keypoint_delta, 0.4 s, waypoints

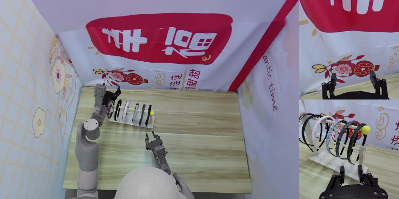R 1 1124 312, -34 12 93, 94 -2 35, 28. L -197 962 512, 19 27 94, 98 2 -20, 71. Camera 1258, 0 91 42, 100 0 0

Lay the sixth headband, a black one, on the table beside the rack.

R477504551506503501498502498
